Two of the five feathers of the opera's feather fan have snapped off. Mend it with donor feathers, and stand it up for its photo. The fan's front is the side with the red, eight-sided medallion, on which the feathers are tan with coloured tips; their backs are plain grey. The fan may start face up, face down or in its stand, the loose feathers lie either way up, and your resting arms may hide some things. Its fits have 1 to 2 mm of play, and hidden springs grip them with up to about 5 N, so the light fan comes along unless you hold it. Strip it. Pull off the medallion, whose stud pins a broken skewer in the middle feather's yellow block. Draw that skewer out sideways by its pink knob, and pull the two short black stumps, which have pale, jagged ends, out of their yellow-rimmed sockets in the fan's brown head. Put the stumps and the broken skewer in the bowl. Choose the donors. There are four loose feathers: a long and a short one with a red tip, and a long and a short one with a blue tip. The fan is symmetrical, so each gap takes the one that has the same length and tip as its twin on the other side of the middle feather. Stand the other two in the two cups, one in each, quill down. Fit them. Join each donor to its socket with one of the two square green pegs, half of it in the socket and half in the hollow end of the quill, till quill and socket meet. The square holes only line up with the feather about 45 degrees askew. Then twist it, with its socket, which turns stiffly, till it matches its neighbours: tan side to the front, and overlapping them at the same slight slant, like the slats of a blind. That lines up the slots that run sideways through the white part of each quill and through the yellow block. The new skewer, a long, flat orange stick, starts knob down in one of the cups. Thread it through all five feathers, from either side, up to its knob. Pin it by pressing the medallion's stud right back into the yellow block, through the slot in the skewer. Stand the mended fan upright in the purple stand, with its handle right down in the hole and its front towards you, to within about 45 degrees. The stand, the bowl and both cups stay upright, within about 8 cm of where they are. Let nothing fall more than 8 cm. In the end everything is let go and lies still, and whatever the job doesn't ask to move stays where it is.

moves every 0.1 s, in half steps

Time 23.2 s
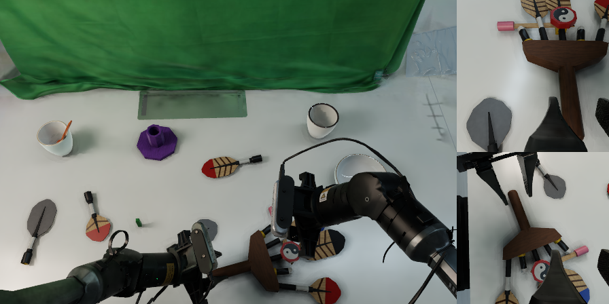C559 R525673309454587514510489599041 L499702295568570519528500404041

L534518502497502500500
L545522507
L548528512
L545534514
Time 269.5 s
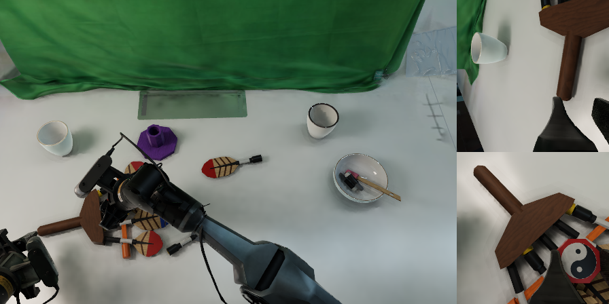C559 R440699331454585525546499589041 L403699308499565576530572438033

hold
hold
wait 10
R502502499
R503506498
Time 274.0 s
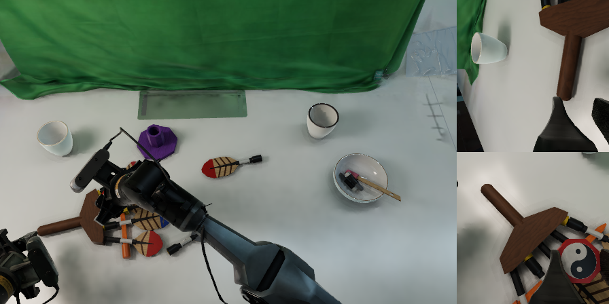C559 R439692331450582528547498588041 L403698308499565576530572438033

R518510487504502505490
R516510488504500505490
R513508491505500506490
R511506492506500508490
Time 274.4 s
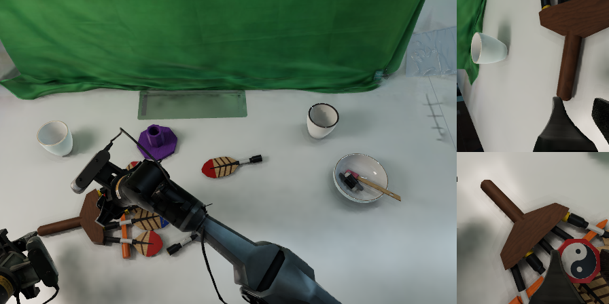C559 R439693331451583527547499588041 L403698308499565576530572438033

R511506492506500508490
R510508493506500508490
R510508493507500510490
R508506494505500511490
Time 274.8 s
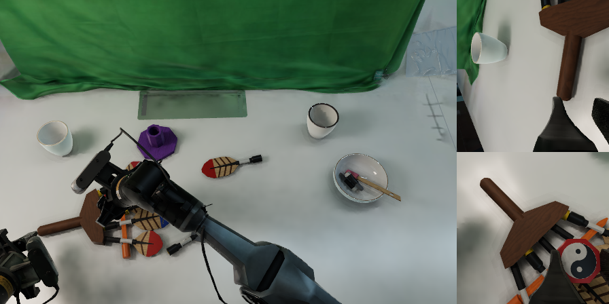C559 R440693330452584527547499588041 L403698308499565576530572438033

R508504494505500511490
R508502494505500511490
R508500494507500512490
R508500494507500512490
R508500494505500511490
R508500494505500511490
R508500494505500511490
R508500494505500511490
R508500494505500511490
R508500494505500511490
R508500494505500511490
R508500494505500511490
R508500494505500511490
R508500494505500511490
R508500494505500511490
R508500494505500511490
R508500494505500511490
R508500494505500511490
R508500494505500511490
R498500501500500500490
R497498502
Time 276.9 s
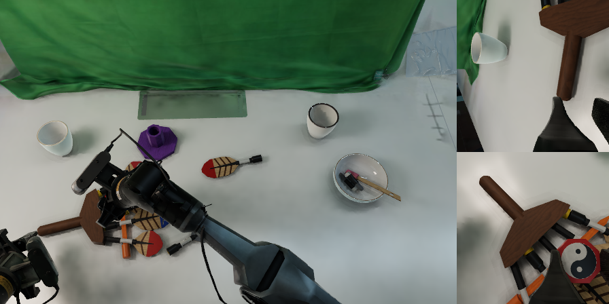C559 R440694330453584526547499588041 L403698308499565576530572438033

R492494503502500503490
R488486507505500506490
R486482508505500511490
R488482507505500511490
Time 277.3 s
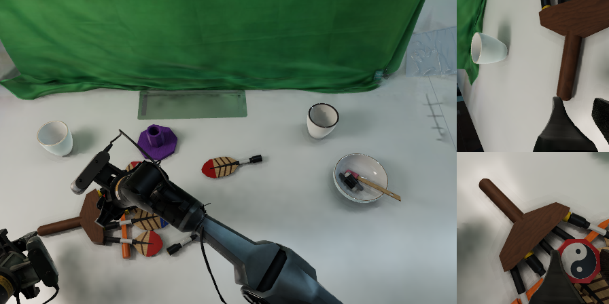C559 R439693331451582528547498588041 L403698308499565576530572438033

R492484503505500511490
R499492498505500511490
R510500493504500509490
R516502488505500511490
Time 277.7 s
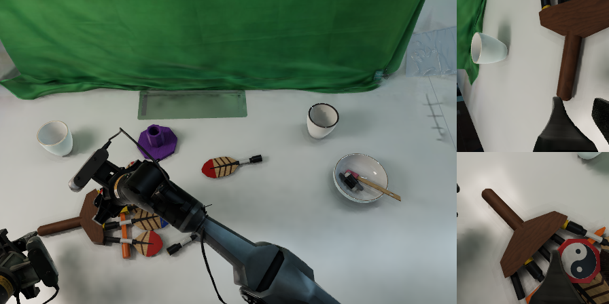C559 R438692332449581529547498588041 L403698308499565576530572438033

R524500482508500514490
R532498479510500517490
R541498475511500519490
R549498472513500521490
R554500468514500522490
R555500467514500522490
R555500467514500522490
R555500467514500522490
R555500467514500522490
R555500467514500522490
R555500467514500522490
R555500467514500522490
R555500467514500522490
R555500467514500522490
R555500467514500522490
R555500467514500522490
R555500467514500522490
R555500467514500522490
R555500467514500522490
R555500467514500522490
R555500467514500522490
R554500465514500522490
R555500467514500522490
R555500467514500522490
R555500467514500522490
R554500465514500522490
R555500467514500522490
R554500465514500522490
R555500467514500522490
R555500467514500522490
R555500467514500522490
R555500467514500522490
R498500501500500500490
R497498502
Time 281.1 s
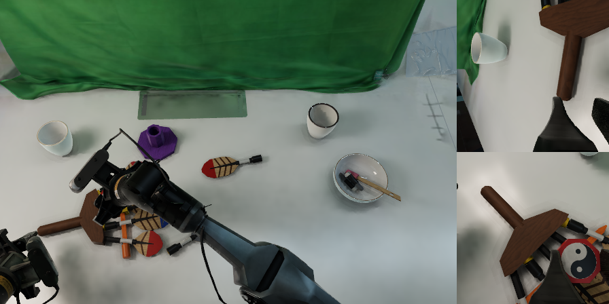C559 R438693331450581529547498588041 L403698308499565576530572438033

R494496505
R494492505
R495490504
R497492502
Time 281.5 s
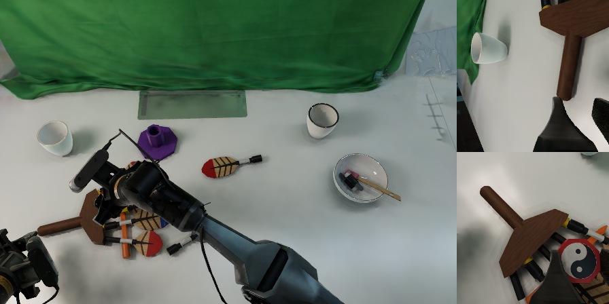C559 R438693332449581529547498588041 L403698308499565576530572438033

R497494502
R496494501
R497496500
R498498501
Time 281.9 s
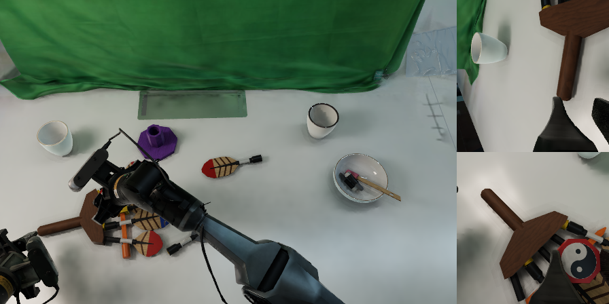C559 R437692332449581529547498588041 L403698308499565576530572438033

hold
hold
R506508498
R509514496
R509512496
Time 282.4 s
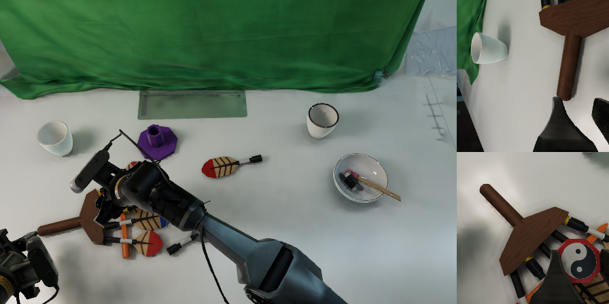C559 R439694331450582528548499588041 L403698308499565576530572438033

R506510495500500500490
R505506496
R509510496499500498490
R506508495
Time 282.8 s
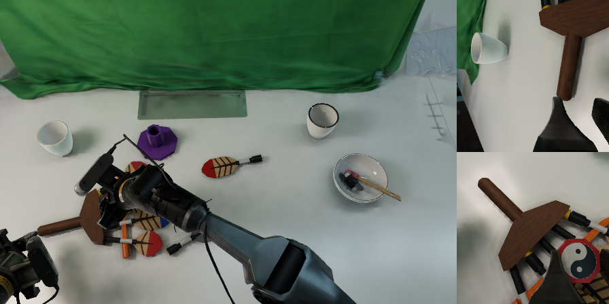C559 R440695331450582528548499588041 L403698308499565576530572438033

R505508496
R505508496499500498490
R503506498
hold
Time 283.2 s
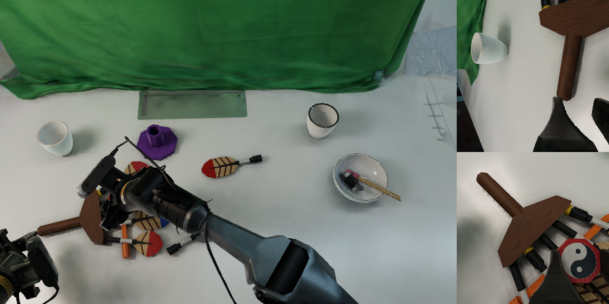C559 R441697330451583528548499588041 L403698308499565576530572438033

hold
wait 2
R500508500502498499490
R502516499
R502514499
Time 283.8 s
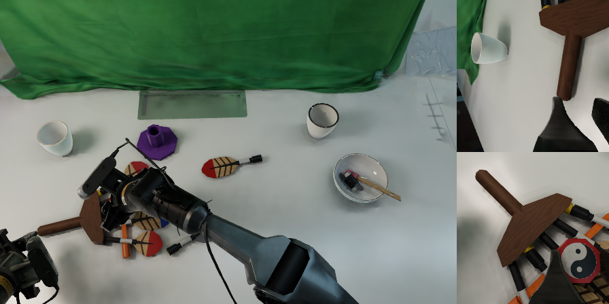C559 R441698330451583528548499588041 L403698308499565576530572438033

R500508500
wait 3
R497502500
R496502501
R497504500
R497506500
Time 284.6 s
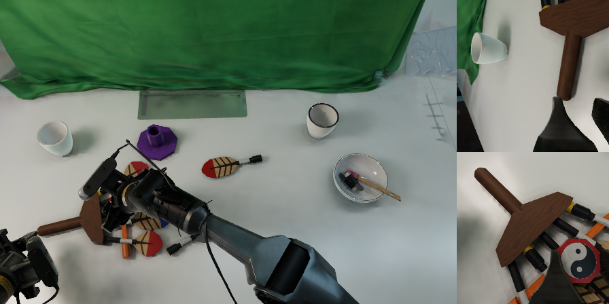C559 R441698330451583528548499588041 L403698308499565576530572438033

R497508500
R499510498
R500512500
R499514498
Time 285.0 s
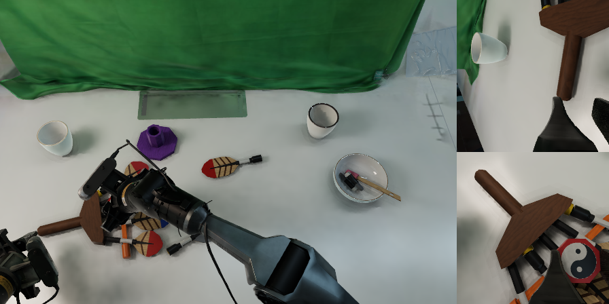C559 R441698330450582528548499588041 L403698308499565576530572438033

R500516497
R500518497
R500522497
R500524497
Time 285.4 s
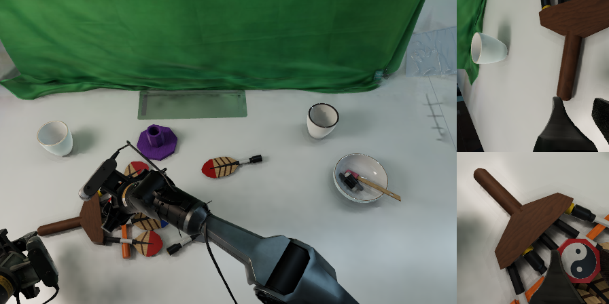C559 R441699330450582528548499588041 L403698308499565576530572438034

R502524499502500499490
R500526497
R499530498
R500530497
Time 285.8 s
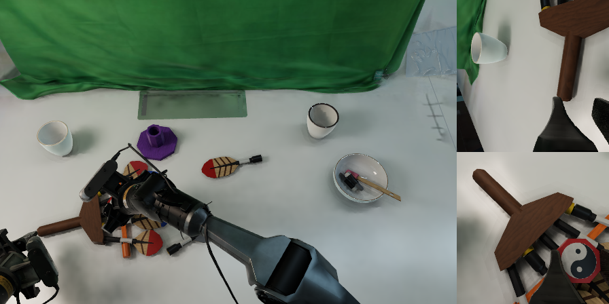C559 R440700330449581529548498588041 L403698308499565576530572438034

R500536497
R502542496
R504542495
R504548495
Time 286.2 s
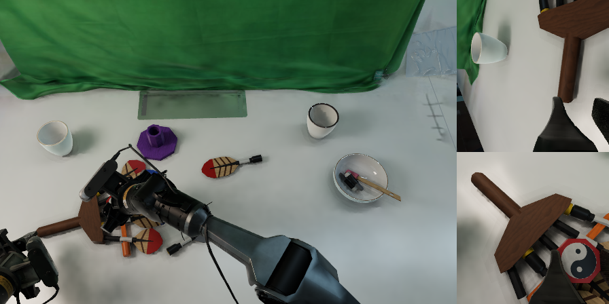C559 R440700331448580530548498588041 L403698308499565576530572438034

R505554494498498494490
R507554492497498492490
R507554492497498492490
R510554493496500491490
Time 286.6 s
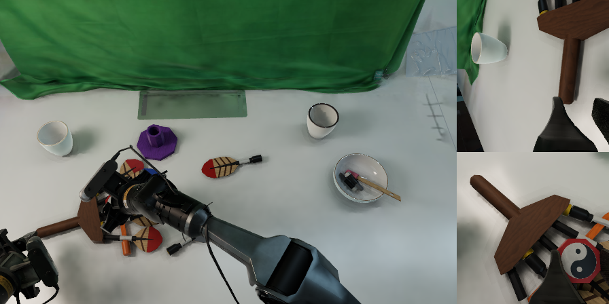C559 R439700331446578531548498588041 L403698308499565576530572438034

R510554493495500489490
R511554492495500489490
R510554490493500490490
R510552490493500490490
R510550490493500490490
R511552492495500489490
R511544492495500489490
R511534492495500489490
R510522490493500490490
R512510489493500490490
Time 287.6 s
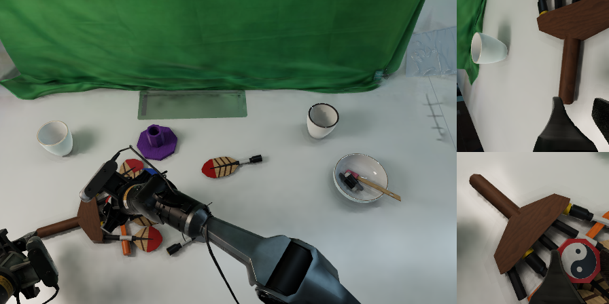C559 R439701331447579530547498588041 L403698308499565576530572438034

R511496492493500490490
R508472494495500494490
R506466495
R503462498
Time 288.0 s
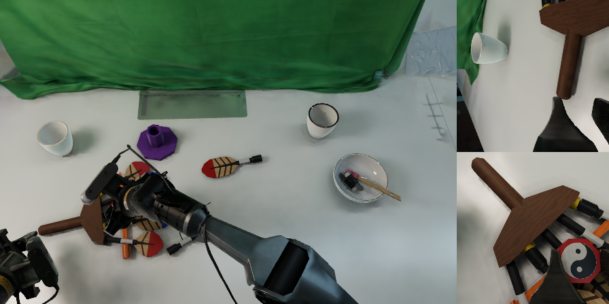C559 R441702329452583527547498588041 L403698308499565576530572438034

R498462501
R495464504
R495464504504500505490
R495466504504500505490
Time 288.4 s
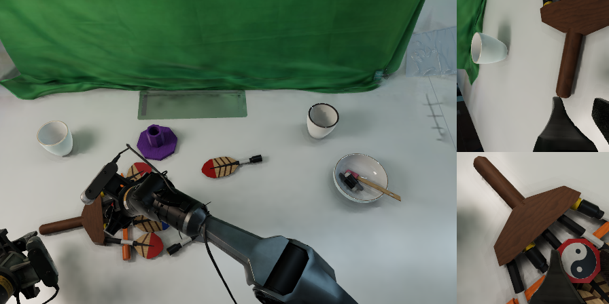C559 R442702329453584527547498588041 L403698308499565576530572438034

R495466504504500505490
R495466504504502505490
R495468504504500505490
R495474504504500505490
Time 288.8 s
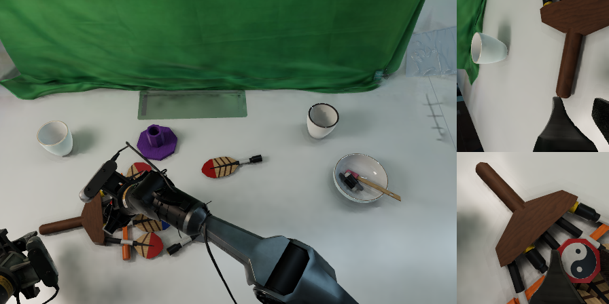C559 R441699329452583527547499588041 L403698308499565576530572438034

R497482502
R498492501
hold
hold
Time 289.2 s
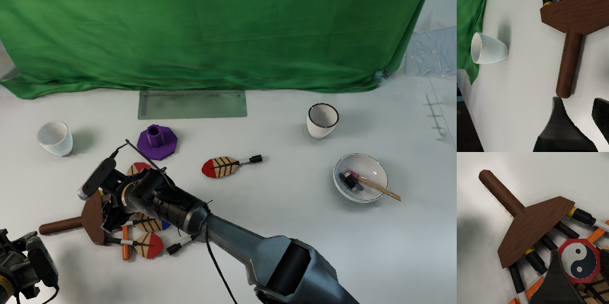C559 R441697330451582528547498588041 L403698308499565576530572438034

hold
R500508500497498500490
R500512500496496498490
R501516502495494496490
R501526502491494494490
R504528502491496494490
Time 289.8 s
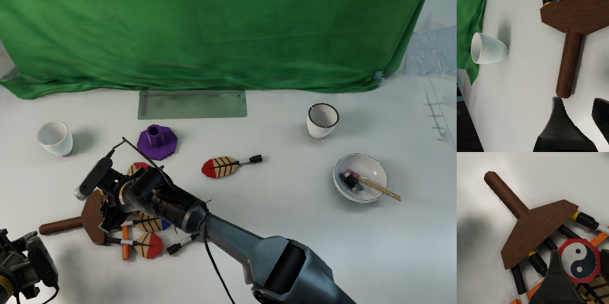C559 R440697329450583526544499590041 L403698308499565576530572438034

R507524502494498495490
R508520501
R507516502
R507516502
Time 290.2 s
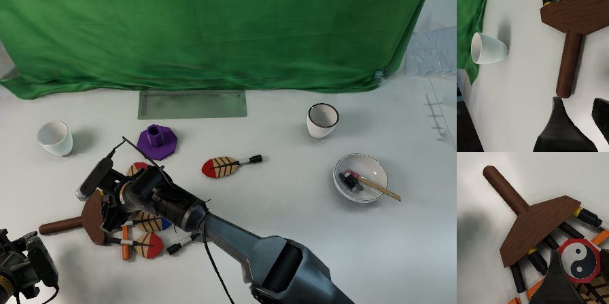C559 R440698329451584524544499590041 L403698308499565576530572438034

R505514504
R505512504
R504510502
R502508499
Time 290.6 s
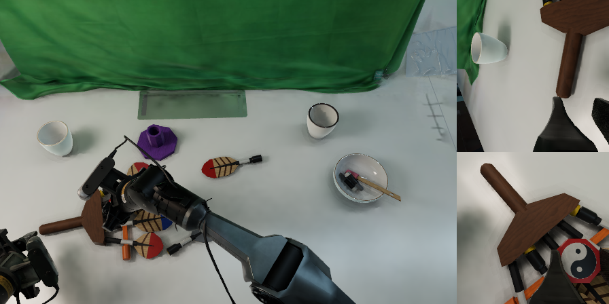C559 R441699330451584524544500590041 L403698308499565576530572438034

R500506500
hold
hold
hold
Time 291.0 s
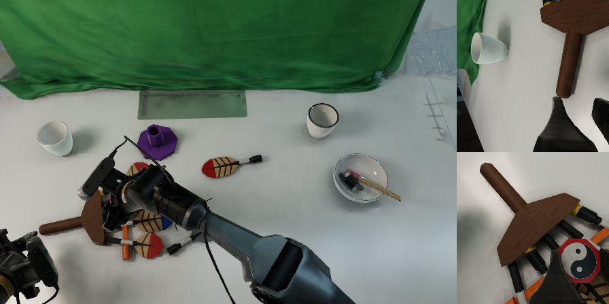C559 R441699330451584524544500590041 L403698308499565576530572438034

R502502499497506500490
R506502501494512499490
R506502501494512499490
R504502499497508500490
R505502496
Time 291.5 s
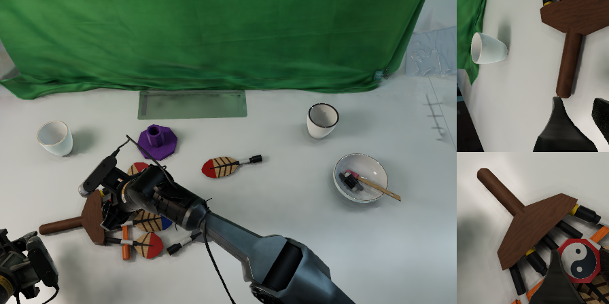C559 R441699330451584524548503587041 L403698308499565576530572438034

R505502496
R503502498
R503502498
R504502499
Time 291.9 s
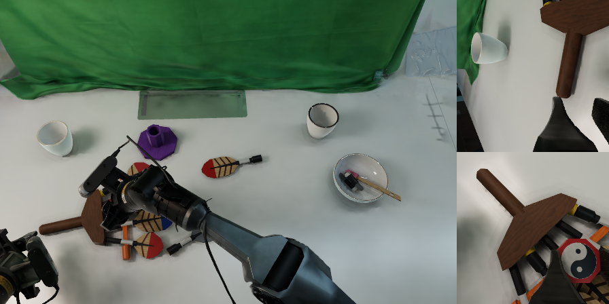C559 R441699330451584524549503587041 L403698308499565576530572438034

R504502499
R504502499
hold
hold
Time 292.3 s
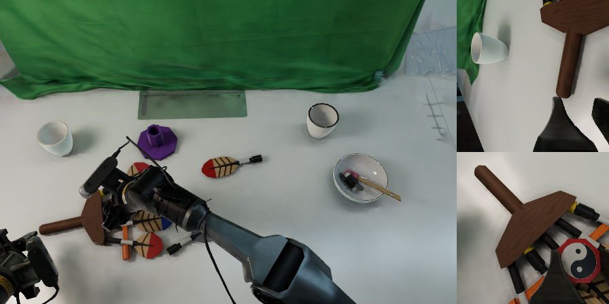C559 R441700330453585525549502587041 L403698308499565576530572438034

hold
R497496500
R496494501
R497492502
R497494502
R496496501
R496502501
R496508501502500503490
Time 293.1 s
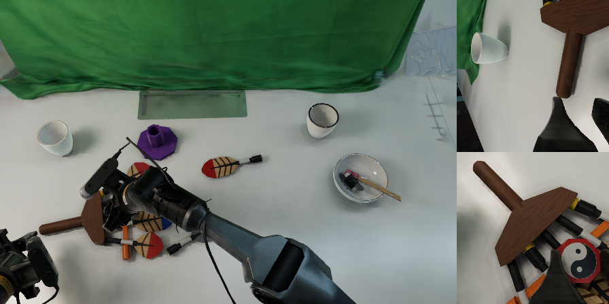C559 R442701330453585524549502587041 L403698308499565576530572438034

R496508501
R497510500504502505490
R498512501505502504490
R498512501
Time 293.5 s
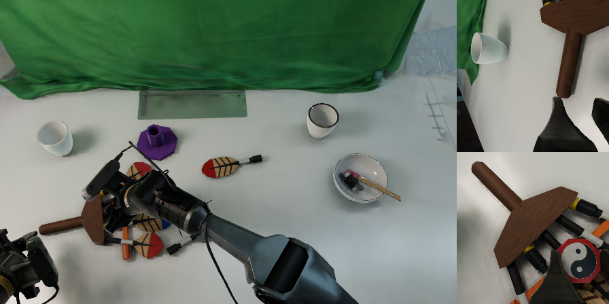C559 R442702329452584526550502587041 L403698308499565576530572438034

R498518501504500502490
R498522501505500504490
R497522500
R499520498506500501490
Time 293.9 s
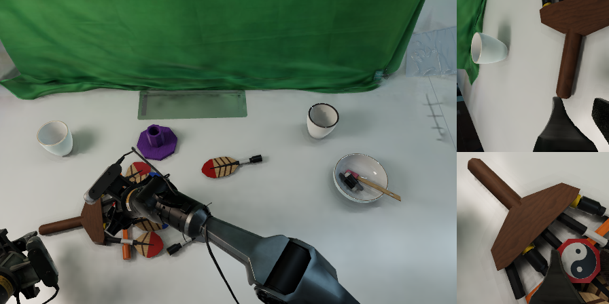C559 R442704329451583528550501587041 L403698308499565576530572438034

R500518500506502501490
R500518500
R500518500
R500518500
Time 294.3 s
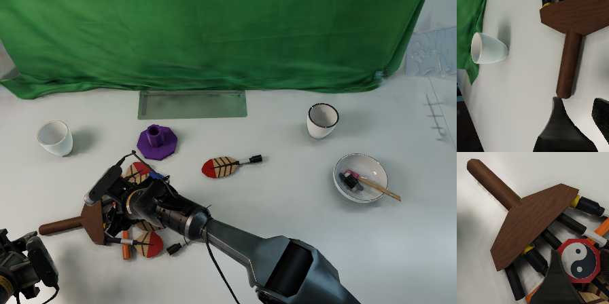C559 R442704329450582530550499586041 L403698308499565576530572438034

R500518500
R500518500
R500518500
R500516500
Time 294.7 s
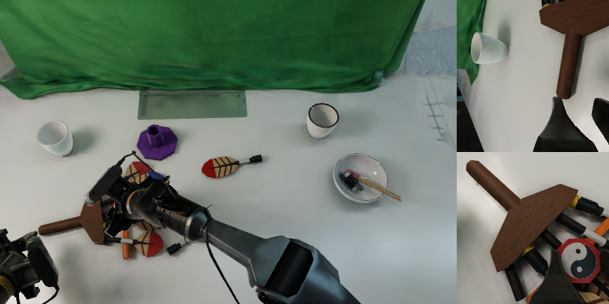C559 R441704330450581530551499586041 L403698308499565576530572438034

R502516499
R502516499
R502520499
R502526499
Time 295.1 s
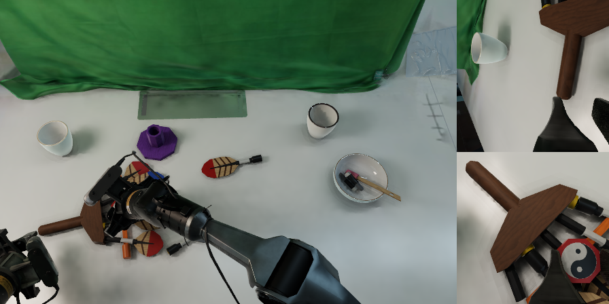C559 R441704330449581531551499586041 L403698308499565576530572438034

R503530498
R503534498
R505538496
R506542495
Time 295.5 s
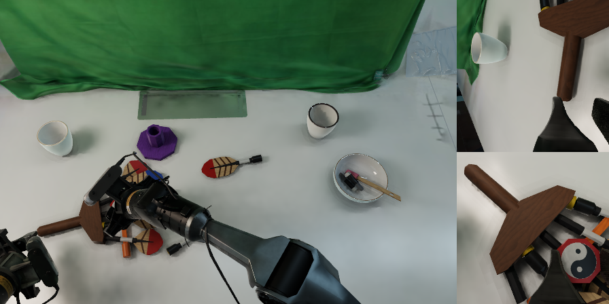C559 R440704330448579532551499586041 L403698308499565576530572438034

R508542494496500495490
R508540494495500494490
R510540493494500492490
R510542493494498492490
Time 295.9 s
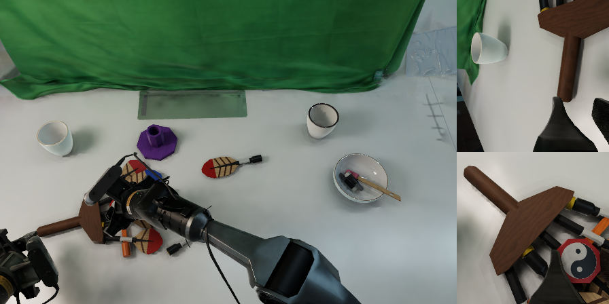C559 R440704330447579532551499586041 L403698308499565576530572438034

R510542493494500492490
R510540493494500492490
R510540493494500492490
R510540493494500492490
R510546493494500492490
R510554493493500490490
R510556493493500490490
R510562493492500489490
R511568492491500487490
R513570491491500487490
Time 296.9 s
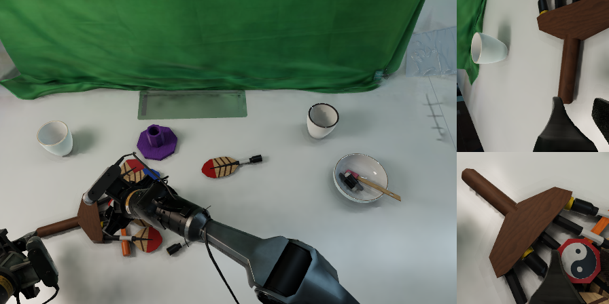C559 R439704331447578532551499586041 L403698308499565576530572438034

R516576488489500485490
R518582487488500484490
R518584487488498484490
R500500500500500500490
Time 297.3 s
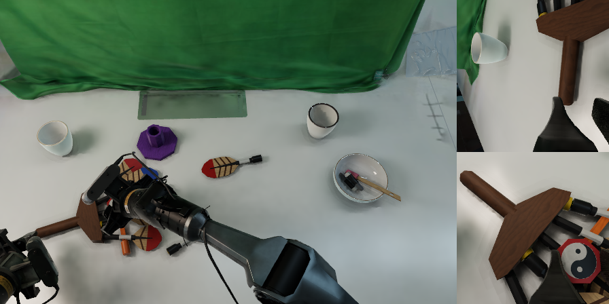C559 R439704331446578533551499586041 L403698308499565576530572438034

R500500500
R502510499
R502510499
R502510499499500498514
R502510499499500498513
R502510499499500498511
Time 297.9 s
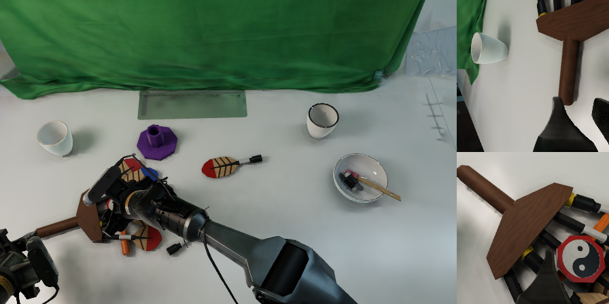C559 R439707331447579532551499586052 L403698308499565576530572438034

R502500499
R498486501
R498486501
R498486501
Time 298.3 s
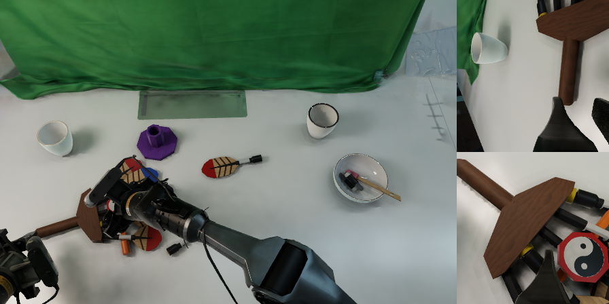C559 R439708331448579532551499586053 L403698308499565576530572438034

R500488500
R508478497
R512470493
R525456487498502501500
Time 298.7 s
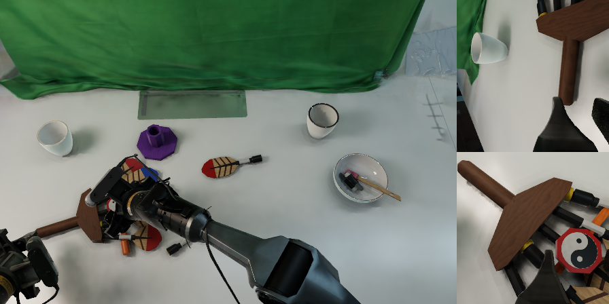C559 R441705330448579532551499586053 L403698308499565576530572438034

R537446483497504502500
R552466494476524505500
R562488504456546508500
R576510509439564508500
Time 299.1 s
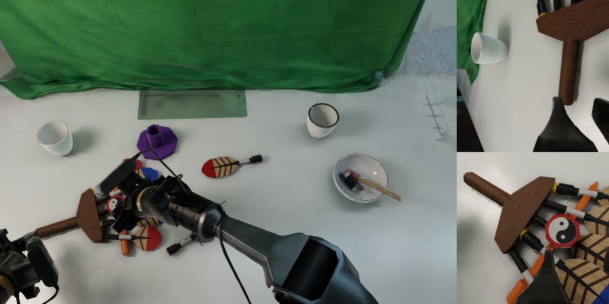C559 R449699329450582529562511577053 L403698308499565576530572438034

R588520508428574506500
R588518498425578506500
R583512491425580506500
R580506484425580506500
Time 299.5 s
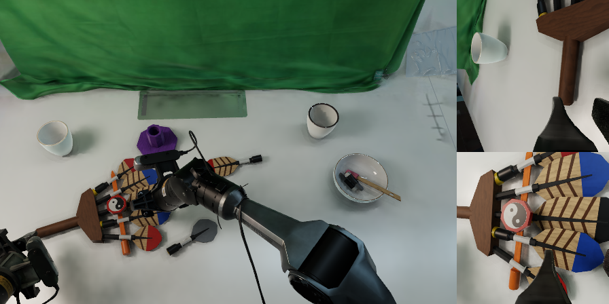C559 R463701329458589515587536533053 L403698308499565576530572438034

R576502479425578506500
R573496474425578503500
R569490469424578501500
R566484464423578500500
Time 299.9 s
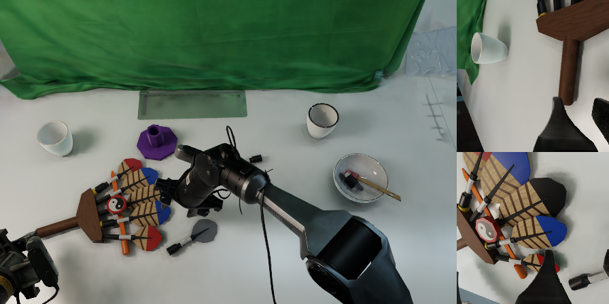C559 R475699326459591498589539476053 L403698308499565576530572438034

R562480462423578500500
R556476459422576498500
R554470455420574496500
R540482456429562495500
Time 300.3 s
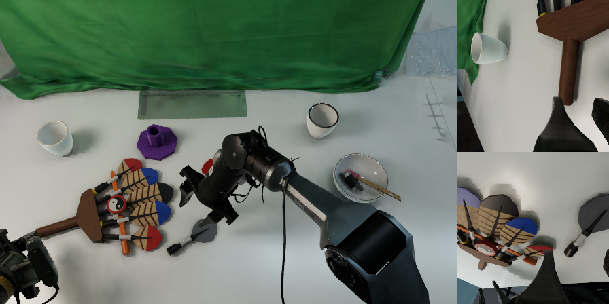C559 R484695321455587480567518428053 L403698308499565576530572438034

R525496457438550496500
R507518465459528498500
R494530472476512498500
R493524483486502498500
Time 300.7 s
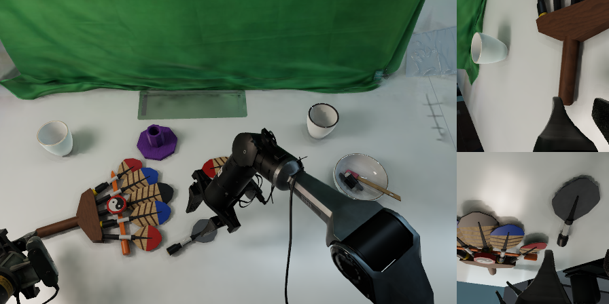C559 R486696317452583472554503416053 L403698308499565576530572438034

R495520489492500499500
R496514491494500499500
R496508491
R496508491
R497508492
